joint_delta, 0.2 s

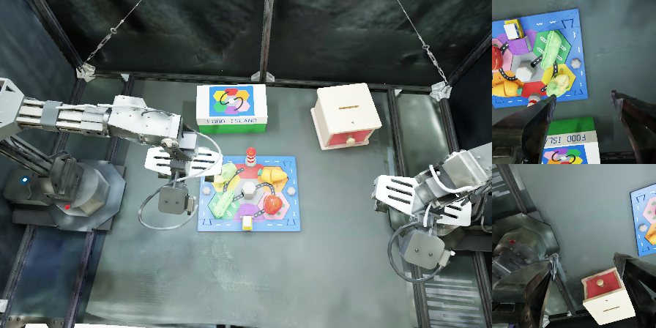R joints 23 -26 15 0 100 -50, -81 -267 281, 0 0 -100, 27 96 0, 59. L joints 0 -7 14 -1 83 91, 2 148 201, 0 0 -100, 3 100 0, 59. Camera -271 19 890, 41 1 -91, 5 -100 1

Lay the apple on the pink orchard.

done
